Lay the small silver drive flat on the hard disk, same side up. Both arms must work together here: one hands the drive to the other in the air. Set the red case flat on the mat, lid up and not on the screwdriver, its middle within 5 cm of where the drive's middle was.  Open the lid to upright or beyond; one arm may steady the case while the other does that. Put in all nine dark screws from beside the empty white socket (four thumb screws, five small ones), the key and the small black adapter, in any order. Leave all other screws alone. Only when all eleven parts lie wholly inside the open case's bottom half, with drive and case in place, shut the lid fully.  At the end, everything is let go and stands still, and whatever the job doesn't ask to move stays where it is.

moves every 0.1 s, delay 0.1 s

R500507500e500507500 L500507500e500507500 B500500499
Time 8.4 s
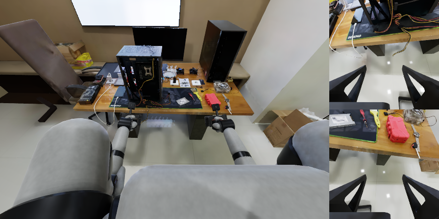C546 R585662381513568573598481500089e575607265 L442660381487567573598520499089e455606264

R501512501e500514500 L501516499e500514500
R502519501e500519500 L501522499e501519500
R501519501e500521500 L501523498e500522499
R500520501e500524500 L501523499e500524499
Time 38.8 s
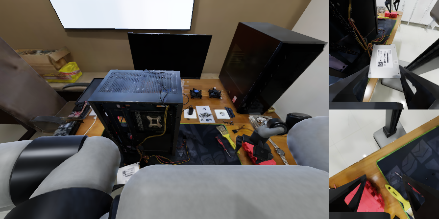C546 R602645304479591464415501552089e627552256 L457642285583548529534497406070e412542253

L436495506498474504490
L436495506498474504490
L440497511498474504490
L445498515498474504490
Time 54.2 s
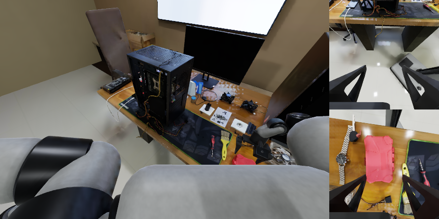C546 R597643306479591464414501552089e622550259 L417640288548562562579500439089e408533257

B492482517
B492482517
B491482517
B494487512
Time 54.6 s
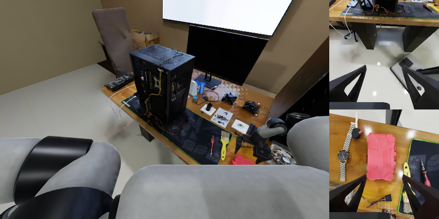C546 R599641307479591464414501551089e625548260 L419638286547562563580500440089e411531255

B496491507
hold
hold
hold
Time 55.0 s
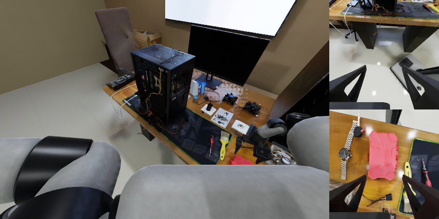C545 R598637304479591464414501551089e624544257 L418634284548562563580500439089e410527254

hold
R499504501497501495500
R498507502493502490500
R494513504493502490500
R492518504494502492500
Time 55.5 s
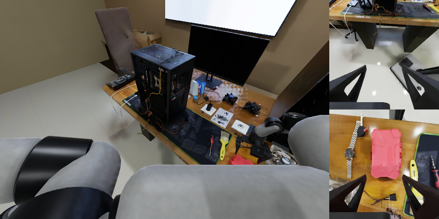C545 R600639305488590459416513553089e623546258 L418634284548562563580500439089e410527254

R498517499497501496500
R505514496
R506508496
R501505497e499498503
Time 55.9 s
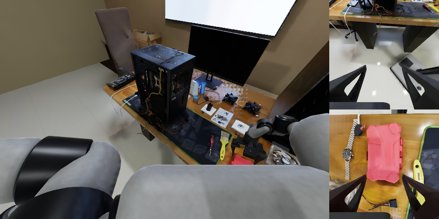C545 R599644304493589455418520553089e622552259 L418634284548562563580500439089e410527254

R499502499e500497503
hold
hold
R500501502
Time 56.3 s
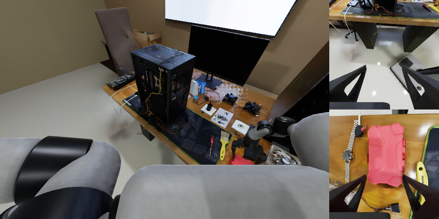C545 R599645303492589454418520553089e621551259 L418634284548562563580500439089e410527254

hold
hold
R501501498501501501500
R503501496
R508501494500501500500
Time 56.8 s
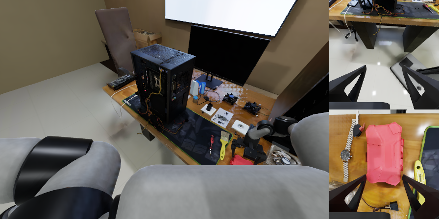C545 R599645303491589456418518554089e622551259 L418634284548562563580500439089e410527254

R505504495502501504500
R504507496504501506500
R504506496502500504500
R504507495502500504500
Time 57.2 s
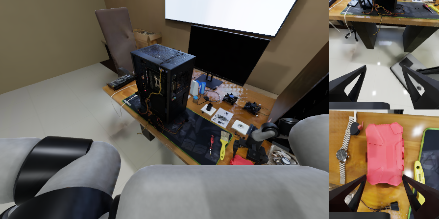C545 R600646302485590460417511555089e622550258 L418634284548562563580500439089e410527254

R502508499505500506500
R503509498504501506500
R504509495501501503500
R502509498
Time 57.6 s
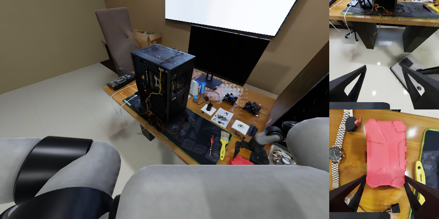C545 R600648302478591464417502555089e622551257 L418634284548562563580500439089e410527254

R500509499
R499508499500500501500
R500504499
R500502500
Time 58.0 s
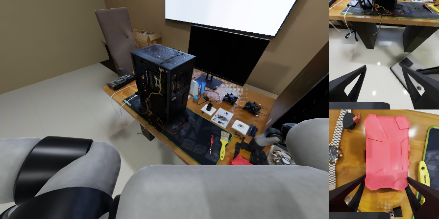C545 R601650302477591465417500555089e622554256 L418634284548562563580500439089e410527254

R500502500500500500481
R500502499500500500481
R500502499500500500489
R501502499500500500489
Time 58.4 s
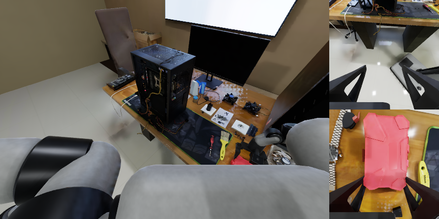C545 R601650302477591465417500555082e622553256 L418634284548562563580500439089e410527254

R501502499500500500489
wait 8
R500488499
R500473499
R494462505500508499490
R487458513501515498490
